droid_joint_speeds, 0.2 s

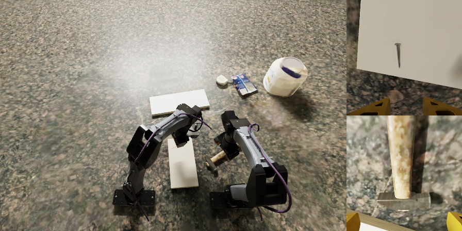R joints 7 79 57 -69 0 65, 216 -202 118, -1 1 -100, -84 -54 0, 69. L joints -40 113 91 -79 -4 26, 260 29 104, -10 18 -98, -91 -40 2, 23. Camera -127 29 986, 53 2 -85, 3 -100 -1

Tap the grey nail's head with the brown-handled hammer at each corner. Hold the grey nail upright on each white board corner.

[0.00, 0.00, 0.00, 0.00, 0.00, 0.00, 0.27, 0.01, 0.00, -0.02, 0.01, 0.00, 0.03, 0.76]
